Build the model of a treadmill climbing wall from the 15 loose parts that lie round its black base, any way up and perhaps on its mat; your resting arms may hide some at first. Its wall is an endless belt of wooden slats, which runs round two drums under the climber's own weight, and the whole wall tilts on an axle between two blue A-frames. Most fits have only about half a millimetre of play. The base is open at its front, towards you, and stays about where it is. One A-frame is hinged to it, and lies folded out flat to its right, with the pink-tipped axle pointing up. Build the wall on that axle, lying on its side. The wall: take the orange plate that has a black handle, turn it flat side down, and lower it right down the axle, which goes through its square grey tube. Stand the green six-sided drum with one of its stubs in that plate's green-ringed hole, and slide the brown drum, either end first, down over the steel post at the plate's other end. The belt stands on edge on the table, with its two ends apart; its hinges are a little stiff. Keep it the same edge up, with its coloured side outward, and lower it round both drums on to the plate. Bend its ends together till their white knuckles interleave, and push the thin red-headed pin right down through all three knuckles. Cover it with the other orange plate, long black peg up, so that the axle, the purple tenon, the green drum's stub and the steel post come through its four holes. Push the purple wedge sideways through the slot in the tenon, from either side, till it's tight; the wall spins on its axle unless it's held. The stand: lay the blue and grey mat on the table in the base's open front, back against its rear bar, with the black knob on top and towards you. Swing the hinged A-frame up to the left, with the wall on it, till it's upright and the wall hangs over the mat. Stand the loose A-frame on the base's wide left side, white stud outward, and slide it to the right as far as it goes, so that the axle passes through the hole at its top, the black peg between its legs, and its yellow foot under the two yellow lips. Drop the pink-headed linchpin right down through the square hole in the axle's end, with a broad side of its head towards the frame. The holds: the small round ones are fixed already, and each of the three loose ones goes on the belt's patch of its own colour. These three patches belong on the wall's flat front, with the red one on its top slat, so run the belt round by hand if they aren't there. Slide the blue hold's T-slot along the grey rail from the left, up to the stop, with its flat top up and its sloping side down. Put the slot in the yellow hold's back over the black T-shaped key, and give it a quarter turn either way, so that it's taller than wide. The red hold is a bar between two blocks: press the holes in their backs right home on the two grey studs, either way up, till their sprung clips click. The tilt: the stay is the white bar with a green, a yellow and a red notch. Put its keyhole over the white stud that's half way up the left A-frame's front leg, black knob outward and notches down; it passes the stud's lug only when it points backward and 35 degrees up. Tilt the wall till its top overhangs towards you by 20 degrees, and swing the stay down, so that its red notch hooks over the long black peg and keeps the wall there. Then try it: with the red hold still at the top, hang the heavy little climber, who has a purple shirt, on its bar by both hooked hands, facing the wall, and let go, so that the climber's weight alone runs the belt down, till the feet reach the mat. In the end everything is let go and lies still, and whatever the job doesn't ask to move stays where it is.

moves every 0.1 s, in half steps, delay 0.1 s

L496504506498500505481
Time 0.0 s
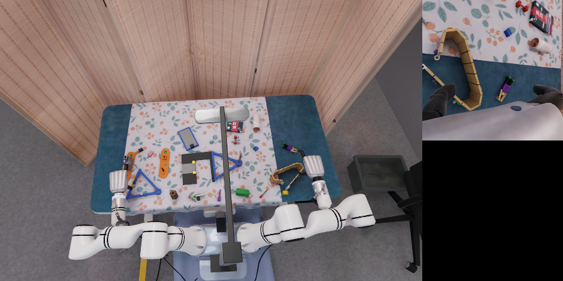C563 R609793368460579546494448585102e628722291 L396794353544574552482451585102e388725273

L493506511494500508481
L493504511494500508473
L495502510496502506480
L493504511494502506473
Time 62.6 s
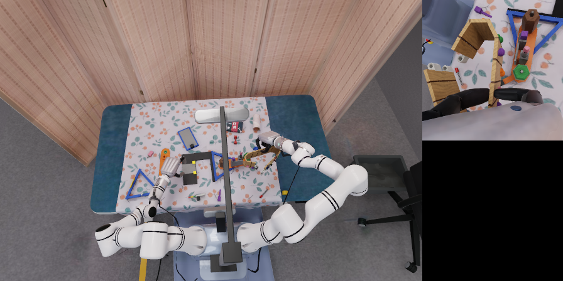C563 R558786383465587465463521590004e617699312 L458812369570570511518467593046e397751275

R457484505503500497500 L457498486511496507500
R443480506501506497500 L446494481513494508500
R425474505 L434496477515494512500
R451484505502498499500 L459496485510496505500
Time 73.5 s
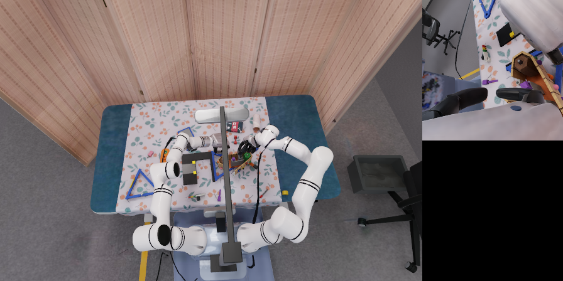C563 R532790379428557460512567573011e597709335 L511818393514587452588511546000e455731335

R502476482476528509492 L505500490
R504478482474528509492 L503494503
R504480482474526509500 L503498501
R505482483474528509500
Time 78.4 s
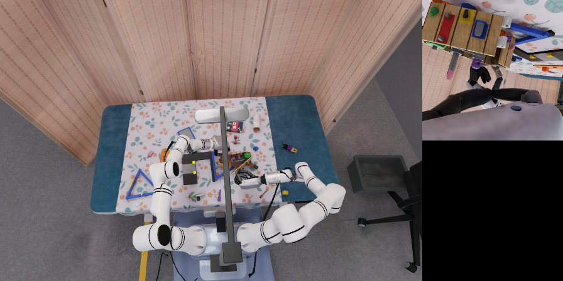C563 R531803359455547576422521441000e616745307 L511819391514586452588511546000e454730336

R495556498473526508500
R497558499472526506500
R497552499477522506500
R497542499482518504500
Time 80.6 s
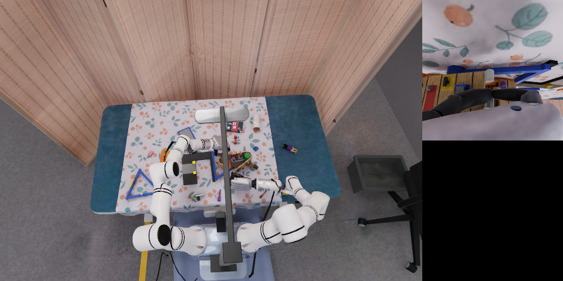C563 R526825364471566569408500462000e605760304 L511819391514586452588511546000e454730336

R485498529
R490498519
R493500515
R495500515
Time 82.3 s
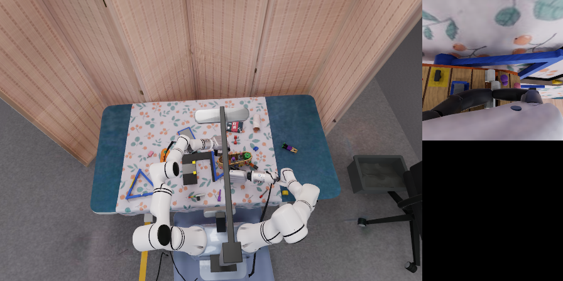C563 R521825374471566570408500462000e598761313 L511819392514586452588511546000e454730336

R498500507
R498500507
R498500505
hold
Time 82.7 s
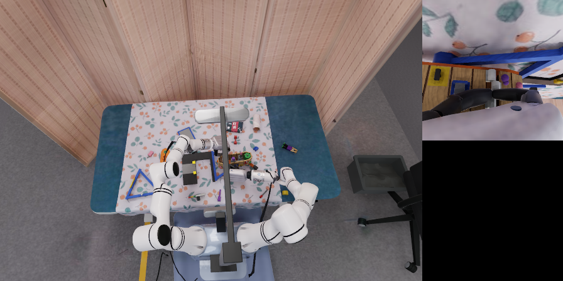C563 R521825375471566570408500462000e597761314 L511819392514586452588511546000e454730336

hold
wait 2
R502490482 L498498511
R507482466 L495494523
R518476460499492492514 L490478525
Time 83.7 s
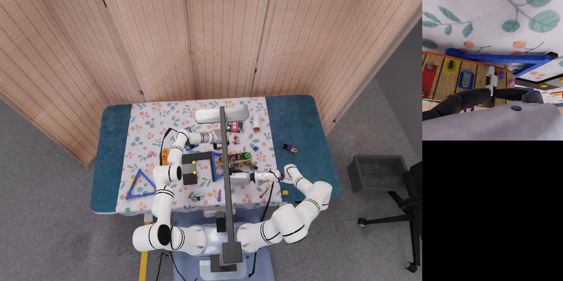C563 R525820366471570565413509451004e608751313 L510812398515587452588510546000e457736334

R526506478499470473506 L497504499
R528508477499472473500 L496502501
R526506478499472473500 L496502499
R526506478499470473505 L498502501
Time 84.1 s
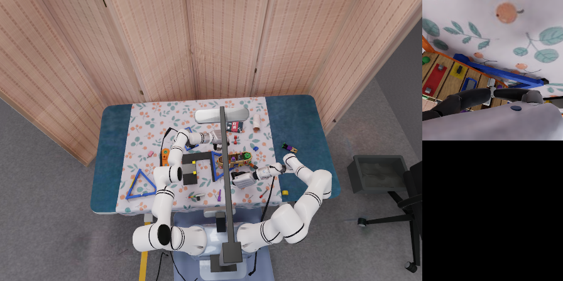C563 R530821362472577558428523434004e607741322 L510812397515586452588511546000e457737334

R526506478499470473505
R528508477499472473505 Le499492503
R529506479499472473505 Le499490503
R526506478499470473505 Le499490503
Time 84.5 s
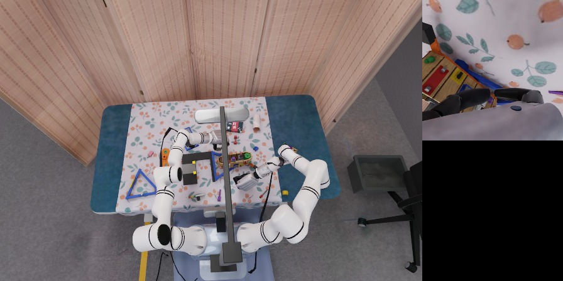C563 R535822357477583551448534421006e603732329 L510813397515587452588511546000e457737334

R526506478499470473500 Le499490503
R527506480497472473506 Le499490503
R527506480497472473505 Le499490503
R527508480499472473506 Le499490503
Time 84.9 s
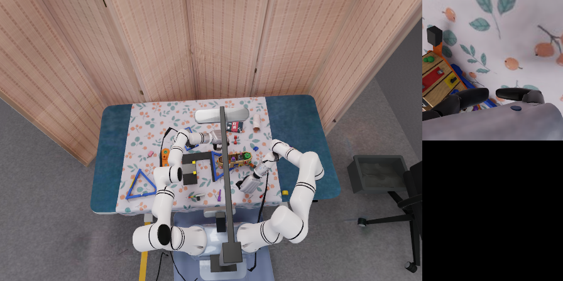C563 R540824352483588545473540412010e595726336 L510813397515587452588511546000e457737334

R528508477499470473505 Le499490503
R525506476498470475505 Le499490503
R525506476498470475505 Le499490503
R526508478497472473506 Le499490503
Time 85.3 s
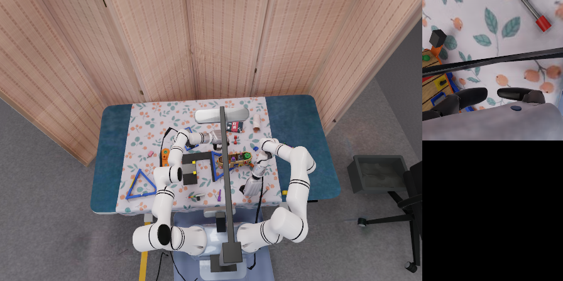C563 R545825348491591541498541409013e586723340 L510813397515587452588511546000e457737334

R525508476497472473505 Le499490503
R524508477497470473506 Le499490503
R525506476497470473505 Le499490503
R525506476497472473506 Le499490503
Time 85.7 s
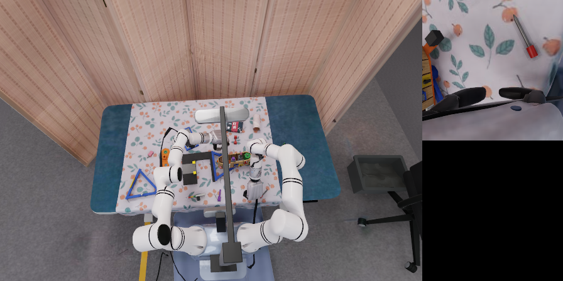C563 R550826343501592539524537410017e576722343 L510813397515587452588511546000e457737334

R525508476497470473505 Le499490503
R525508476497470473506 Le499490503
R525508476497470473505 Le499490503
R516504486498482484500 Le499490503
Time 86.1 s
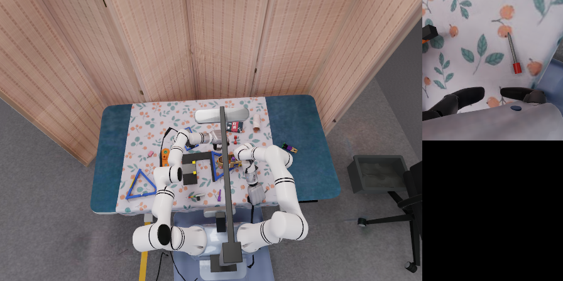C563 R555828339511592538548529417021e565723344 L510813397515587452588511546000e457737334

R514504486497486486505e463502496 Le499490503
R519504489498482484505 Le499490503
R516504486498482484500 Le499490503
R510502492499490492500 Le499490503
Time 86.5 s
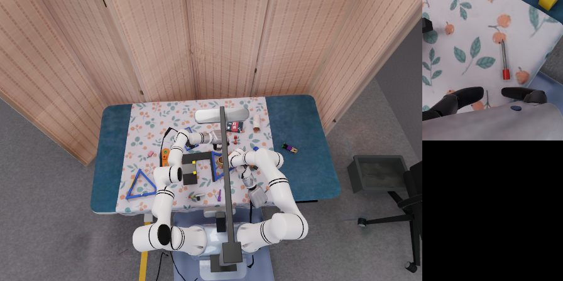C563 R558829336516591538560522423023e556724343 L510813397515587452588511546000e457737334

R508502493499490492506 Le499490503
R513502493500488489506 Le499490503
R511504490498488488500 Le499490503
R514502491498488488500 Le499490503
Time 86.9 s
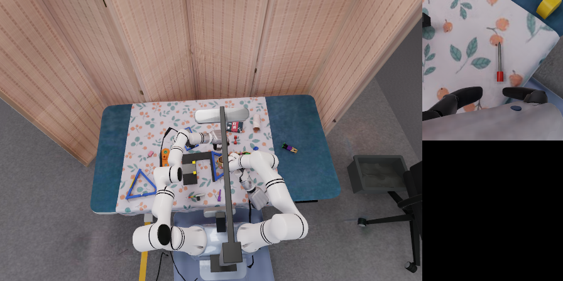C563 R560829334520590539567517428026e552726342 L510813397515587452588511546000e457737334

R511502494499488490500 Le499490503
R508502497500494494500 Le499490503
Le499490503
Le499490503
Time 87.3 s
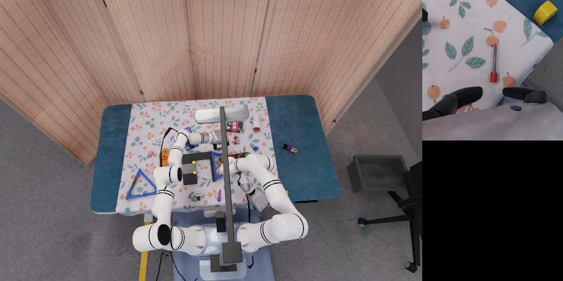C563 R561830333522589540572512432026e548729341 L510813397515587452588511546000e457737334

Le499490503
Le499490503
Le499490503
Le499490503
Le499490503
R505516509
R510534516
R512540515
R508536512
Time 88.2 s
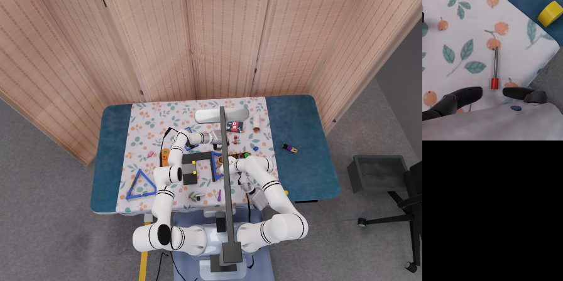C563 R563834335522589540572513432026e548732340 L510813397515587452588511546000e457737334

R507524508500500500484
R506516504500500500484
R503508501500500500481
R500502500500500500487
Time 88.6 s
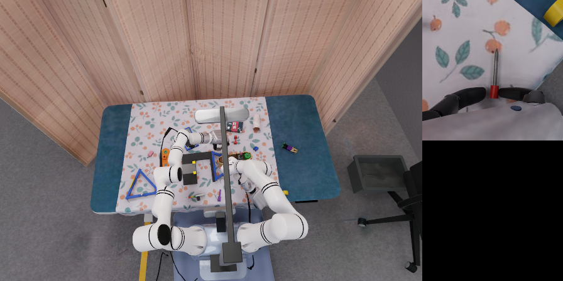C563 R564838337522589540572513432012e547737339 L510813397515587452588511546000e457737334

hold
hold
hold
R499484498
R499466498
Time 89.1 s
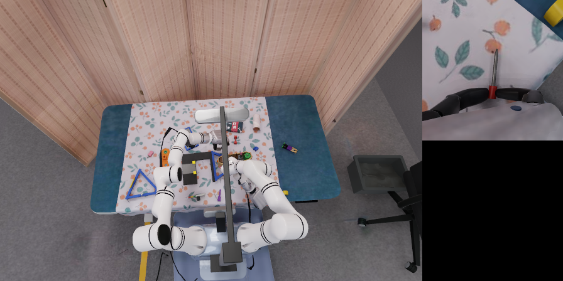C563 R564838337522589540572512432008e547737339 L510813397515587452588511546000e457737334

R498456501
R499456503
R496476501
R496492501
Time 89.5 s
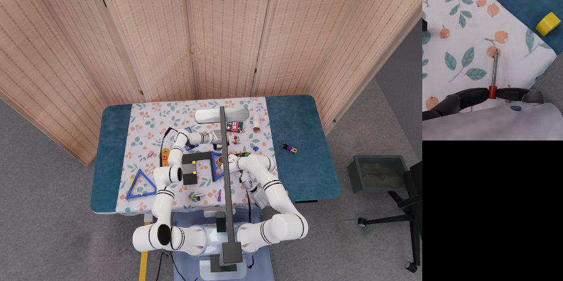C563 R564830337523589540572512432008e549730341 L510813397515587452588511546000e457737334

hold
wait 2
R486490509500510513496
R476478521501520525496
R475472530503524531496
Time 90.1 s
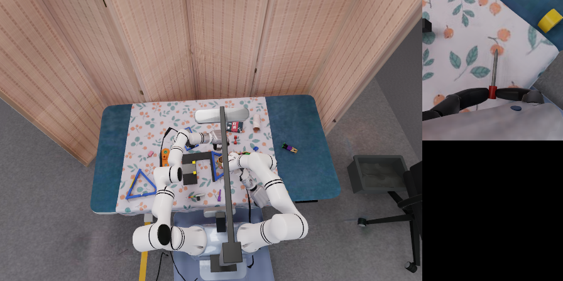C563 R562828338519590539569516429008e552726342 L510813397515587452588511546000e457737334

R474470528503524531496
R473470526503526531496
R471472527503526531496
R474472528502524529496
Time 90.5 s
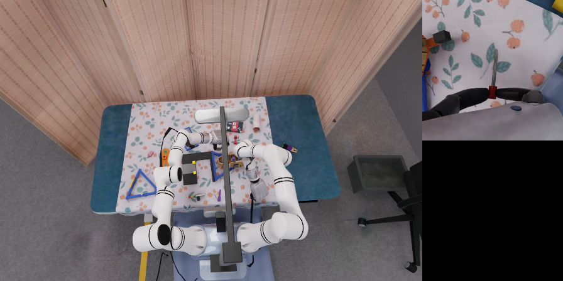C563 R556822343505592538550531419008e565718344 L510813397515587452588511546000e457737334

R474472528502524529496
R474472528503526531496
R474472528503526531496
R474472528502524529496
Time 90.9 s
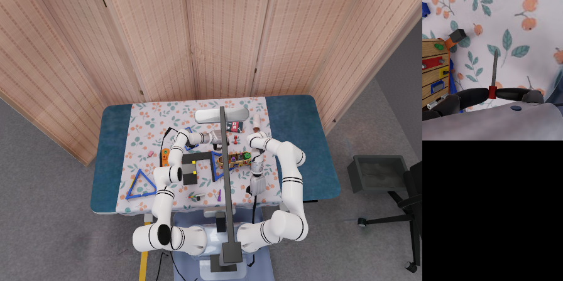C563 R550817348491592539528540413008e577715343 L510813397514587452588511546000e457737334

R474472528502524529496
R474472528502524529496
R477472530502526529496
R475472530503526531496
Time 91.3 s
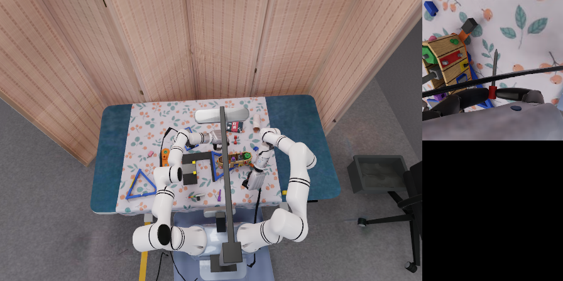C563 R544811354478588542504544410008e586714340 L510813397515587452588511546000e457737334

R476474528503524531496
R476474528502524529497
R474472528502526529497
R475472530503526531497
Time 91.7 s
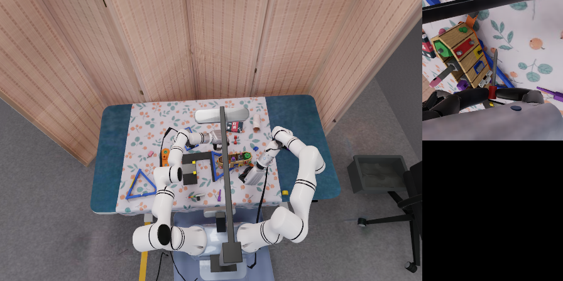C563 R539805359467581548479543412008e595717337 L510813397514587452588511546000e457737334

R476474528503524531497
R475474526500524530497
R473474526500524530497
R471474527502524529497
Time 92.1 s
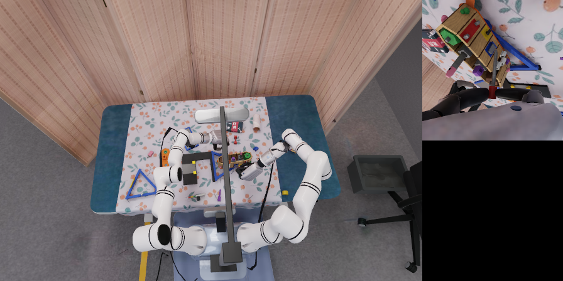C563 R533799365459573555456537418008e602721332 L510813397514587452588511546000e457737334

R473474526502524529497
R473472525501524532497
R473474525501524532497
R473474525500524530497
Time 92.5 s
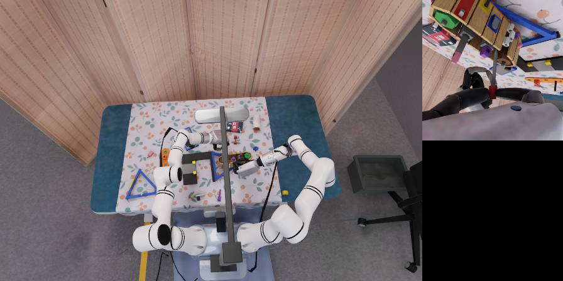C563 R528793370455563563436526428008e607727327 L510813397514587452588511546000e457737334

R471474525500524530497
R471474525503524531497
R473474525501524532497
R484486514498514518497
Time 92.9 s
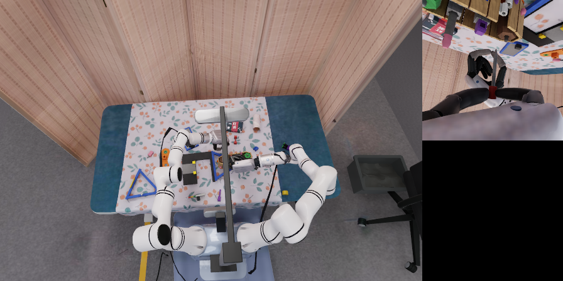C563 R522788375453552572420511440008e609735322 L510813397514587452588511546000e457737334

R495496504499504504497
hold
hold
hold
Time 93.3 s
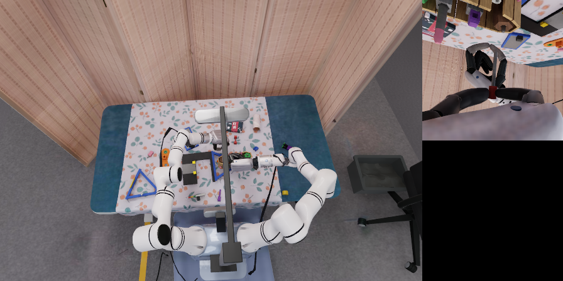C563 R520786376454550573418507443008e609739321 L510813397514587452588511546000e457737334

hold
R500524500
R500546500501500497497
R499554498
R499542496501500497497
R499534496
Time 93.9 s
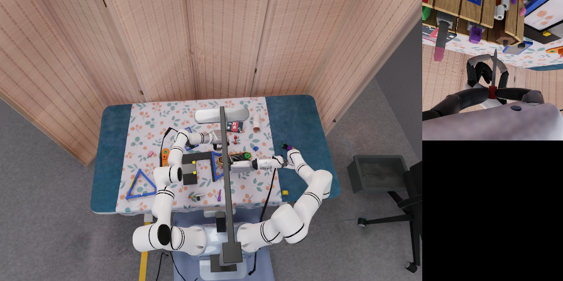C563 R521794377455549574418509444008e607743321 L510813397514587452588511546000e457737334

R499520498
R499518498
R497516499499498498497
R497518499
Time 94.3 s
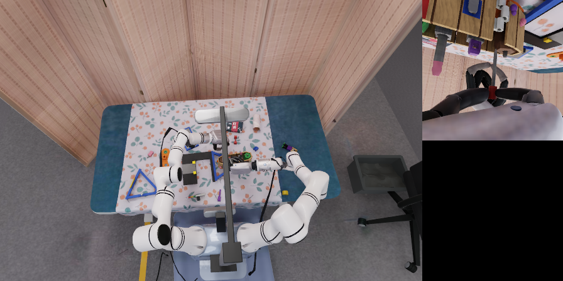C563 R521799377455549575418510444008e605745321 L510813397514587452588511546000e457737334

R497516499
R499516496
R499516496501500497497
R497514497
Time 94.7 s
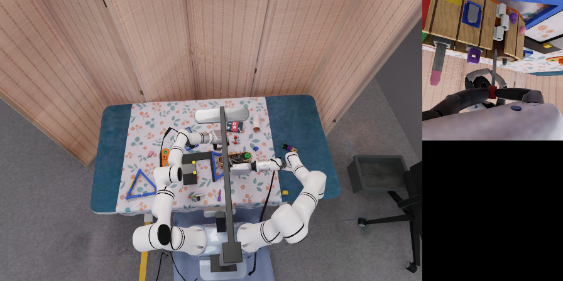C563 R521802377456550575418511444008e603747322 L510813397514587452588511546000e457737334

R497510499
R499506498
hold
hold
